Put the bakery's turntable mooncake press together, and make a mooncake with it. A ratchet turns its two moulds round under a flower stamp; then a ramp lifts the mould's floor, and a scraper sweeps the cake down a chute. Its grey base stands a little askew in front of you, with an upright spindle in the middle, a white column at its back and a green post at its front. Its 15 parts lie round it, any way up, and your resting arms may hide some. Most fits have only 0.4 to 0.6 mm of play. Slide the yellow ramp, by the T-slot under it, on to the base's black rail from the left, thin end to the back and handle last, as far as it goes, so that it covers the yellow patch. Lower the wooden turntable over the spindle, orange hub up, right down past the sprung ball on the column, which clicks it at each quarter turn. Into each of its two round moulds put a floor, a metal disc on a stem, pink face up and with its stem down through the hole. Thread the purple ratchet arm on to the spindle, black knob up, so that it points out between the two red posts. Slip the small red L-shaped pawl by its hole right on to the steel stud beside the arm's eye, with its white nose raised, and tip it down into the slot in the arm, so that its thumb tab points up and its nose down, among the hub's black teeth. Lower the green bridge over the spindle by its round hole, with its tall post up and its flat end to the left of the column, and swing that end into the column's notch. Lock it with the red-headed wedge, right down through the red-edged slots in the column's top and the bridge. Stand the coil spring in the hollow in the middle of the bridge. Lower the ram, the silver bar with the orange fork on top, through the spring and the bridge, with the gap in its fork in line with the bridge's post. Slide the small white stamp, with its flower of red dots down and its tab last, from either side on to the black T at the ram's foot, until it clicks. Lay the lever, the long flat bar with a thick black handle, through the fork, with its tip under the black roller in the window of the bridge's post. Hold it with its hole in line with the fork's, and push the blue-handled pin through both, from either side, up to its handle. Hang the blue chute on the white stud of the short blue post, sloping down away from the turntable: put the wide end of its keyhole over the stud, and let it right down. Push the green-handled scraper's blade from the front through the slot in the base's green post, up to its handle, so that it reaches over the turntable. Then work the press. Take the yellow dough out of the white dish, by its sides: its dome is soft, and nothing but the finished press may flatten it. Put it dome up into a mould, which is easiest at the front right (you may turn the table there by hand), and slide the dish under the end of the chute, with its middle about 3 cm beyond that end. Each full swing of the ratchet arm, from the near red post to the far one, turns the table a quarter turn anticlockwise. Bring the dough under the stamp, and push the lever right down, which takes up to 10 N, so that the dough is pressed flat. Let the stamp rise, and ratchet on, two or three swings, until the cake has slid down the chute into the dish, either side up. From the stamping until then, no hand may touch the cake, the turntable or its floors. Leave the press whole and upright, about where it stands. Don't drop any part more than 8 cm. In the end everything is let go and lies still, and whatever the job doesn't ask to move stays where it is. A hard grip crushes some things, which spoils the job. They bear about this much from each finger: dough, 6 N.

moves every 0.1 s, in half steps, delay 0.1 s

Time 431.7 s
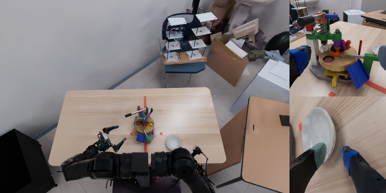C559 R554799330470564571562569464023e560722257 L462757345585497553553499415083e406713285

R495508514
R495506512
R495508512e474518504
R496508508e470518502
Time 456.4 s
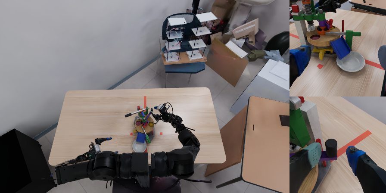C559 R504770392428538559563500577036e554727312 L451761327589507545545499411083e403705280

R494500504
R494500502500498500471
R496500500500498500471
R498500500500498500484
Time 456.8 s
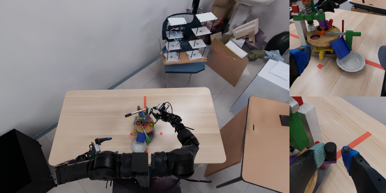C559 R503770393428537559563500578019e553727313 L451761327589507545545499411083e403705280

R500500500500500500493
R500500500500500500493
R500500500500500500493
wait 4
R517502487
R534504472498500502490
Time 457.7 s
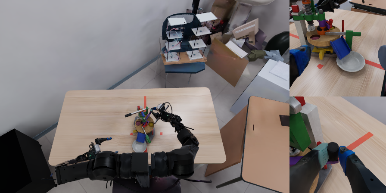C559 R503770392428537558562500578014e553727313 L451761327589507545545499411083e403705280

R544506458
R547506453
R537504452
R527504455
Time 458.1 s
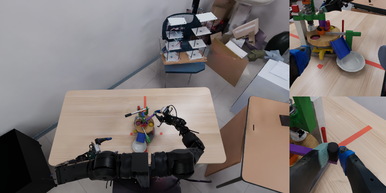C559 R510770386427537558562500578014e559726308 L451761327589507545545499411083e403705280

R507506490
R487506523e486496529
R470502542e469496546
R461498548
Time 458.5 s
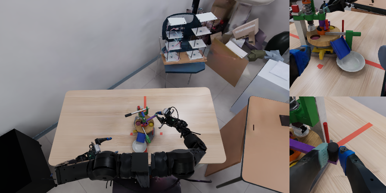C559 R510771386427537558563502578014e560726307 L451761327589507545545499411083e403705280

R455498544
R450498539
R456498530
R463498522
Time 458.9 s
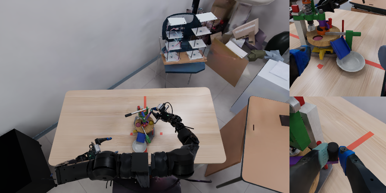C559 R502771393427537558563502578014e553726314 L451761327589507545545499411083e403705280

R500498500
R533498480
R558502459
R565504448
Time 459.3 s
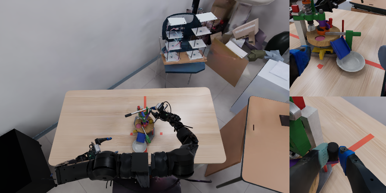C559 R503770393427538558562500578014e553726314 L451761327589507545545499411083e403705280

R542506462
R533506456
R533504442e550482459
R529506452e542482468
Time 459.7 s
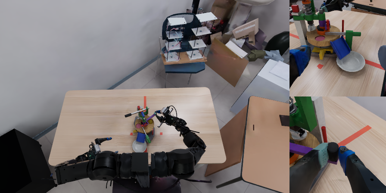C559 R511770385428537559563500578014e562725307 L451761327589507545545499411083e403705280

R519504445
R514504433
R511506445
R499508442
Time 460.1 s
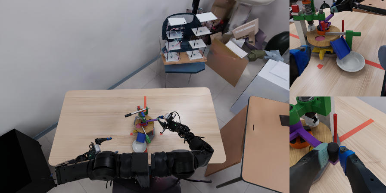C559 R514770375428537559563499578014e569722300 L451761327589507545545499411083e403705280

R492504431
R491506441
R485508445
R477508445
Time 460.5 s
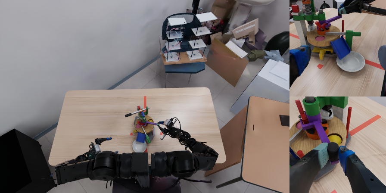C559 R513770366429537559564499577014e573720294 L451761327589507545545499411083e403705280

R473508444
R475508452496496500490
R494504492
R514502527
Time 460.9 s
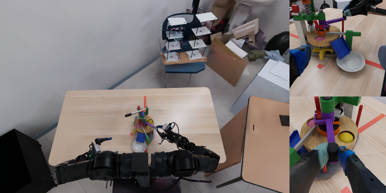C559 R510770359429537560564499577014e573719292 L451761327589507545545499411083e403705280

R525500558
R524502571
R513502549
R503500554
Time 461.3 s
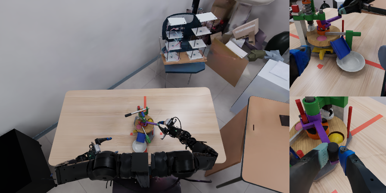C559 R514770368427537558562501578014e572721296 L451761327589507545545499411083e403705280

R498502564
R495502550
R485500549
R477500559
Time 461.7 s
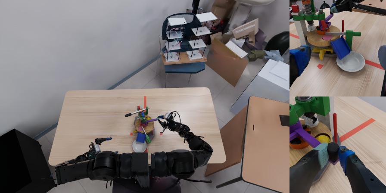C559 R514770378428537558563501578014e567723302 L451761327589507545545499411083e403705280

R479500547
R472500540
R466500540
R466500540
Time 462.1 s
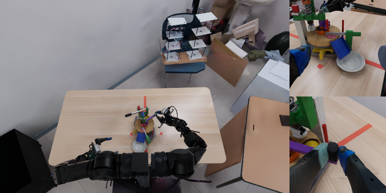C559 R510770387428537558563501578014e561724309 L451761327589507545545499411083e403705280

R468500530
R473500522
R475500519
R479500515
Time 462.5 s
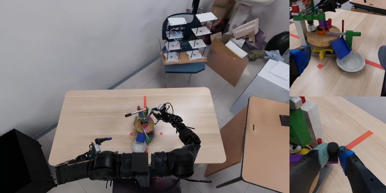C559 R504770392427537558563501578014e555725314 L451761327589507545545499411083e403705280

R483500511
R487500509
R488500507
R486500507
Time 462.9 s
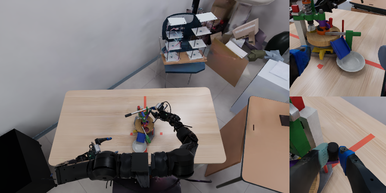C559 R501770394427537558563501578014e552725316 L451761327589507545545499411083e403705280

R485500509
R490500505
R496500504
hold
